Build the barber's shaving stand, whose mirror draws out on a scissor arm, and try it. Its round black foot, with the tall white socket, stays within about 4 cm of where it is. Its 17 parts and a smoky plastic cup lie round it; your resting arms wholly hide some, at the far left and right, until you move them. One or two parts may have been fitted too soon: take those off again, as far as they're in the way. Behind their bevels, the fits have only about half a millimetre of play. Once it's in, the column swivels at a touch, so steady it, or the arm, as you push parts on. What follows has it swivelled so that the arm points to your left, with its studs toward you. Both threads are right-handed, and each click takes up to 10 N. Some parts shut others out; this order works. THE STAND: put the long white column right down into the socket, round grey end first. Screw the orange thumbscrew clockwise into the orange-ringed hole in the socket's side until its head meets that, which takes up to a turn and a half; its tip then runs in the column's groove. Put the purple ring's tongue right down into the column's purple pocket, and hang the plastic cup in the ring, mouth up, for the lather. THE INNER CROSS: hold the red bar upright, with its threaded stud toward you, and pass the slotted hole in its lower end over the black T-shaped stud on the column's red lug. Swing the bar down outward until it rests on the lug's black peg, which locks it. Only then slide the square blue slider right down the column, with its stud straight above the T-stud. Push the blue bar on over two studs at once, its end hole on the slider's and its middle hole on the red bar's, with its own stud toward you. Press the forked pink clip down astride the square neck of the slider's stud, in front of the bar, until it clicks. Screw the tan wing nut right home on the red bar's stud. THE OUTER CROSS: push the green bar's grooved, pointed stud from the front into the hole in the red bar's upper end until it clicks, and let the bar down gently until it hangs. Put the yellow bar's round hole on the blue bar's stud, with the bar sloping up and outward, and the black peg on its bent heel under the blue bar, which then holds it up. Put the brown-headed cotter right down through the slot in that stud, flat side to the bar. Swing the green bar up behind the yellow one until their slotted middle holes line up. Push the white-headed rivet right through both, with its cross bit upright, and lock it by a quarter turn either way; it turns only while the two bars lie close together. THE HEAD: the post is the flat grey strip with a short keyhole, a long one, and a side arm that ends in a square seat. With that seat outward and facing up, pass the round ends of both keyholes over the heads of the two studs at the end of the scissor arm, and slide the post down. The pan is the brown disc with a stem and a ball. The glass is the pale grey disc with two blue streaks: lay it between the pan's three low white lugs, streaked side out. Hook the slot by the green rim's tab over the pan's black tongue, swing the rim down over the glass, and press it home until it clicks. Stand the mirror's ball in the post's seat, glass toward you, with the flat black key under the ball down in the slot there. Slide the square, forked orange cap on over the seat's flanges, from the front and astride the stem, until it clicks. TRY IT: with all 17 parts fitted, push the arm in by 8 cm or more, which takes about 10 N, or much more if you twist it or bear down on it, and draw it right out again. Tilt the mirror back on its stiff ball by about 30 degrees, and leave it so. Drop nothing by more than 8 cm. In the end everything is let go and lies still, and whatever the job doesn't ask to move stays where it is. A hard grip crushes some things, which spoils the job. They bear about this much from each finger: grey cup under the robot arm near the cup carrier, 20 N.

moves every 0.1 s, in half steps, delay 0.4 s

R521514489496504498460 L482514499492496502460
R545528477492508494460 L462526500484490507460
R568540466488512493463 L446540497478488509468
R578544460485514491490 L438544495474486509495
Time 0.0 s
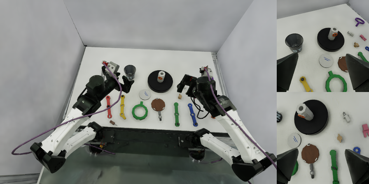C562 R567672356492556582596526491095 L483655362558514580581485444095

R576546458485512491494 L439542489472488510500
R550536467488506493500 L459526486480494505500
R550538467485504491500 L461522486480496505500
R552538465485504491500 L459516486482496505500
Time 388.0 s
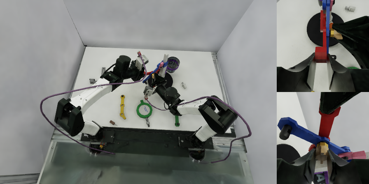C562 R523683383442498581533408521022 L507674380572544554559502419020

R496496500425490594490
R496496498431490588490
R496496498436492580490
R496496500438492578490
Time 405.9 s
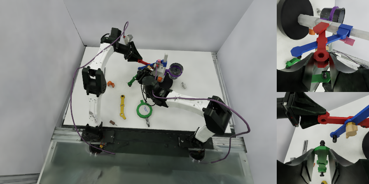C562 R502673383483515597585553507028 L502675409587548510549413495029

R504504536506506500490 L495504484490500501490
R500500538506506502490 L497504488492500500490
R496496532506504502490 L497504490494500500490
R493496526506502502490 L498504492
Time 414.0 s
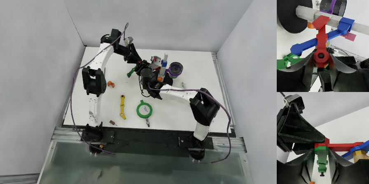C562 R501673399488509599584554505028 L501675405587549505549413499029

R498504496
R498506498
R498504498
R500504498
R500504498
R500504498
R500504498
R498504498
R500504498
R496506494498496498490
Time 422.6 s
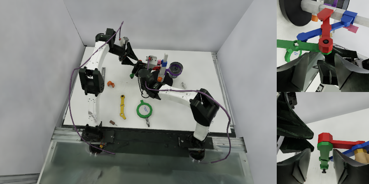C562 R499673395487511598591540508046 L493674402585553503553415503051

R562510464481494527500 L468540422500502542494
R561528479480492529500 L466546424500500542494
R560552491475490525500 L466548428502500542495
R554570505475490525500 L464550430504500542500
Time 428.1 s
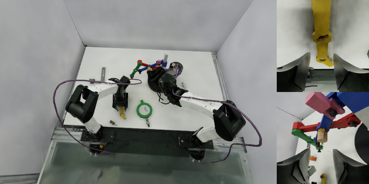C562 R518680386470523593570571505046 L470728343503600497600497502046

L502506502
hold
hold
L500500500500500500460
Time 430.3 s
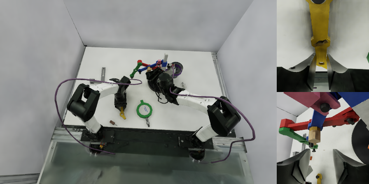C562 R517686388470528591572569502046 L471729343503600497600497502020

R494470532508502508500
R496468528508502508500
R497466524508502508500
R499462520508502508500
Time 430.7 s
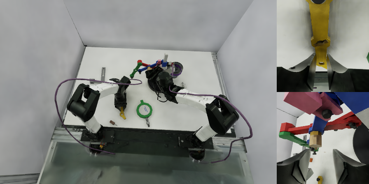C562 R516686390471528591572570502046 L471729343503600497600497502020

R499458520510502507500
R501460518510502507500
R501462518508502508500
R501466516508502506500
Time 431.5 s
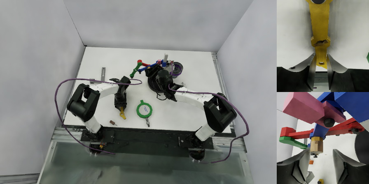C562 R516684394470526592571571502046 L471729343503600497600497502020

R500506498
R500506498
R500506498
R500506498
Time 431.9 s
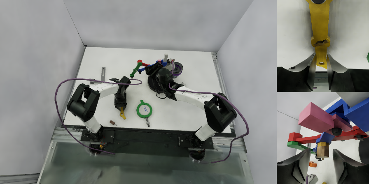C562 R515682395470523593569572504046 L471729343503600497600497502020

R500506498
R500506498
R500506498
R500506498
R500504498
R502506498
R502504498
R502506500
R502504500
R502504500
R502504498
R502504498500500498460
R502504500500500498460
R502504500500500498464
R500502498500500498479
R500502498500500500479
R500502498500500500479
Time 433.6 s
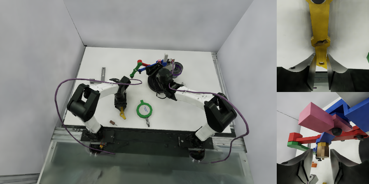C562 R515682395471523593569572504029 L471729343503600497600497502020

hold
hold
hold
hold
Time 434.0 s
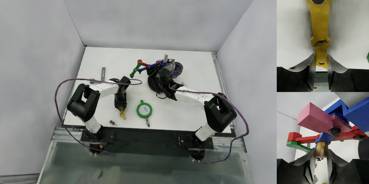C562 R516682395471523593569572504022 L471729343503600497600497502020

hold
R500502506500508500490 L498480498
R499504512500516500490 L498462498
R499504512500516500490 L498432502
R499504512498512498490 L499404510506500498490
R498502508496508498490 L503410518508498498490
R498504508496504498490 L492422544524498497490
R500502506496504498490 L475438561536496498490
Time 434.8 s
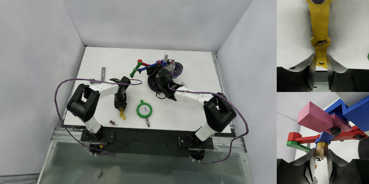C562 R515682395473522594569572503022 L470729342503600495600498502020

R500502506496504498490 L475454559532496498490
R500502504 L476456577544496498490
R500504504 L479462593550498497490
L486458605560496495490
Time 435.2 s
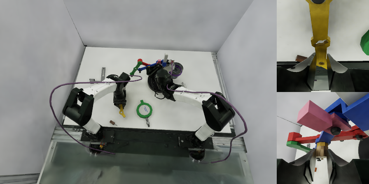C562 R515682396476521595569572502022 L471719344504600500600496502020

L488452611564492492490
L494448610568490490490
L500446614568490490490
L506442612567488486490
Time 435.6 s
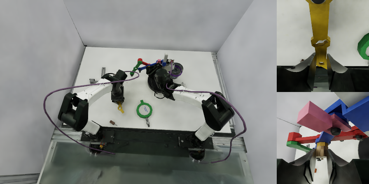C562 R515682397477523595569572499022 L468715351505599516600494505020

L512434609567484484490
L518428607569482480490
L522422605571480476490
L527416597571478472490
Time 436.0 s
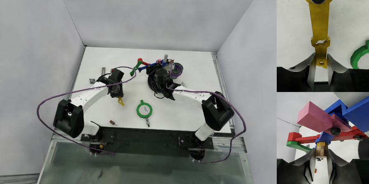C562 R515682397478523595569572499022 L468711362508591540599489506020

L533410590568476468490
L543406584568476466490
L545402582568474462490
L544402572568472460490
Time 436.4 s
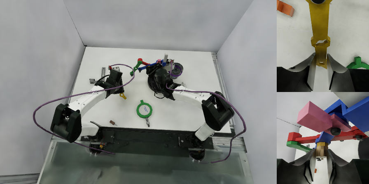C562 R515682397478523595569572499022 L469707372510578562598480509020

L542400564566470456490
L541398556565470452490
L541396552565470450490
L540400544563470446490
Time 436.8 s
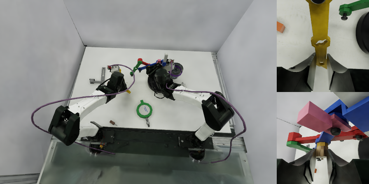C562 R515682397478523595569572499022 L475702379513561578594467510020

L540406538561470445490
L536418530553470447490
L531422524549472447490
L525424521545474451490
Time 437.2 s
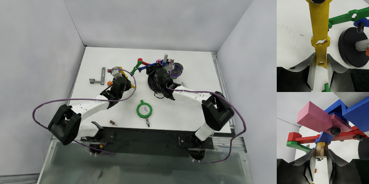C562 R515682397478523595569572499022 L482697382513540591587451509020

L521430517541476454490
L517438525536478460490
L516444533530482464490
L508446532524484471490
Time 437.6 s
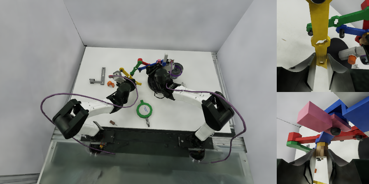C562 R515682397478523595569572499022 L489694383510522597576435506020

L504446534521488477490
L504440536519492479490
L506442538517494483490
L506446542515496485490
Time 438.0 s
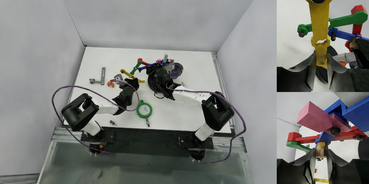C562 R515682397478523595569572499022 L492692384506511599568427504020

L506446544515496485490
L504448544515496485490
L506450540513498487490
L510450532513498487490
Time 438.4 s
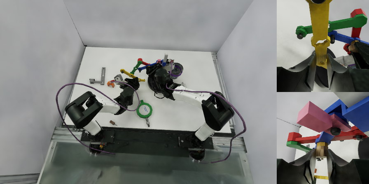C562 R515682397478523595569572499022 L493692385504508600565424504020

L510448528513500487490
L509450526513500487490
L507452524513500489490
L507452524513498489490
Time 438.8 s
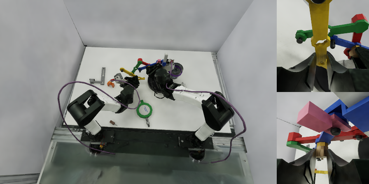C562 R515682397478523595569572499022 L492692388502507600564423505020

L505456520511498489490
L505470512508500494490
L500488506
hold
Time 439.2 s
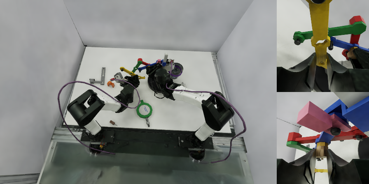C562 R515682397478523595569572499022 L492690390502506600563422503020

hold
hold
hold
L500502504
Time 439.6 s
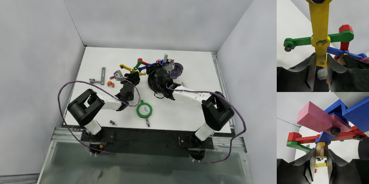C562 R515682397478523595569572499022 L493685392501501600559419500020

L501504510500502502490
L499504514
L499506518502504504490
L501504512
L502500506
L504496502
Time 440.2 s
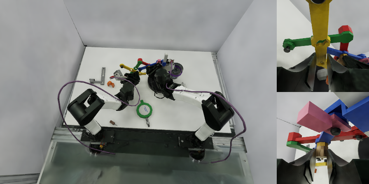C562 R515682397478523595569572499022 L493685392502501600559419500020

L504496500
hold
hold
hold
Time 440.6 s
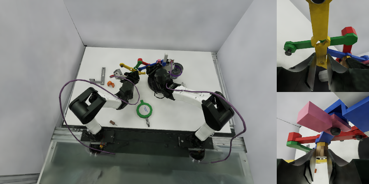C562 R515682397478523595569572499022 L493686394503501600560420499020

hold
hold
L502500504
L500498506
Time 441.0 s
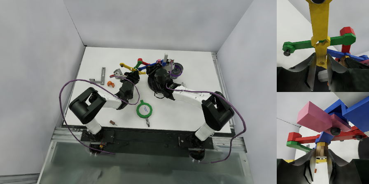C562 R515682397478523595569572499022 L493686394504500600560420498020

L501498510
L499498512
L499502510
L498504506
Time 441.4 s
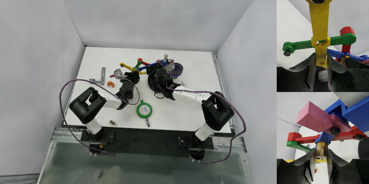C562 R515682397478523595569572499022 L493686395504500600560420498020

hold
hold
hold
L498500504
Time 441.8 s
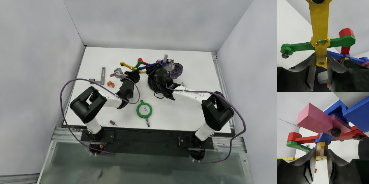C562 R515682397478523595569572499022 L493686396504500600560420498020

L498500508
L501502512
L501502516
L503502518
L501502516500502500490
L499500516
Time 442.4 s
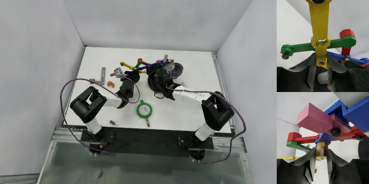C562 R515682397478523595569572499022 L493686397504500600560420498020

L497498514502502498490
L499498510
L498500504
hold
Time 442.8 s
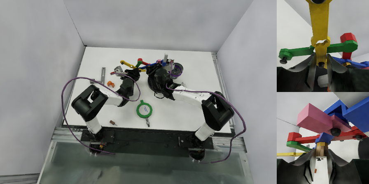C562 R515682397478523595569572499022 L493686399504500600560420498020

hold
hold
hold
hold
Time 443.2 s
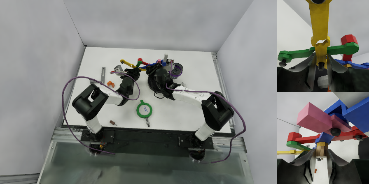C562 R515682397478523595569572499022 L493686401505500600560420497020

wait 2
L498500500500500494490
L498502500499500488490
L498504500499500484490
L496506500499500480490
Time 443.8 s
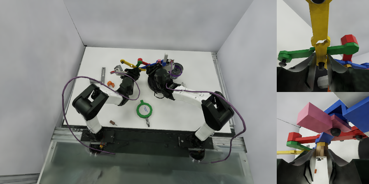C562 R515682397478522595569572499022 L493686401505499600560420497020

L496508498499502476490
L496508498499502474490
R500502496 L496508496499502478490
R500502496 L496506496499500484490
R500502496 L496506496499500488490
